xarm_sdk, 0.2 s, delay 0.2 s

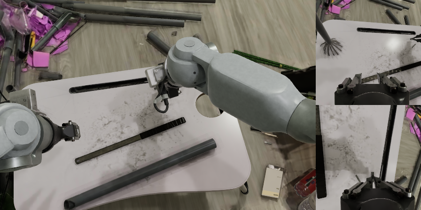R 719 -31 25, 39 15 -91, 89 19 41, 5. L 556 203 136, 38 -18 -91, -2 -98 18, 36. Camera 138 68 981, 48 -8 -87, -16 -99 0
right.set_servo_cartesian([718.8, -31.0, 25.0, 155.7, -3.6, 103.7])
right.set_gripper_position(45)
left.set_servo_cartesian([555.6, 203.3, 135.9, 168.6, -22.2, 3.0])
left.set_gripper_position(316)

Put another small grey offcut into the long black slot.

right.set_servo_cartesian([756.2, -39.3, 11.2, 152.1, -8.1, 90.4])
right.set_gripper_position(0)
left.set_servo_cartesian([555.8, 203.2, 136.0, 168.7, -22.1, 2.9])
left.set_gripper_position(327)
